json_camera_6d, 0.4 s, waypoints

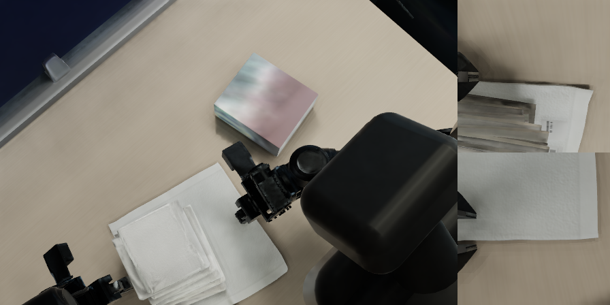R 48 142 1194, -15 35 93, 84 -45 31, 29. L -227 296 1147, 43 -2 90, 74 -57 -36, 0. Camera 1209, 0 -26 -97
{"right": {"position": [0.048, 0.142, 1.194], "rotation": [-0.527, -0.820, 0.223, 0.837, -0.454, 0.306], "gripper": 0.029}, "left": {"position": [-0.227, 0.296, 1.147], "rotation": [-0.521, -0.823, 0.225, 0.739, -0.567, -0.365], "gripper": 0.000}}

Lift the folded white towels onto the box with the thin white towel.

{"right": {"position": [0.048, 0.142, 1.194], "rotation": [-0.527, -0.820, 0.223, 0.836, -0.455, 0.306], "gripper": 0.000}, "left": {"position": [-0.222, 0.293, 1.147], "rotation": [-0.521, -0.823, 0.225, 0.739, -0.567, -0.363], "gripper": 0.000}}
